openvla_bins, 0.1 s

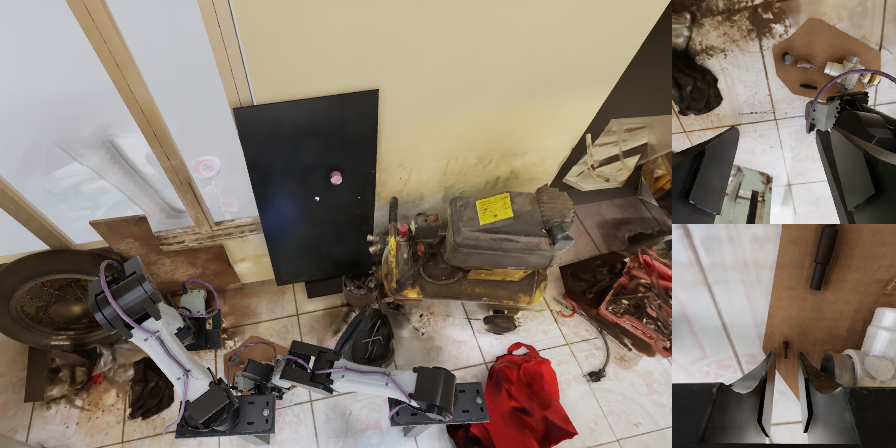R -205 549 1345, -36 52 77, -2 -83 55, 21. L -368 323 1134, 1 15 99, 100 -6 0, 86. Camera 1443, -2 -54 -84

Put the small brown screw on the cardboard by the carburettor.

129 123 121 128 129 128 60 128 128 128 128 128 128 255
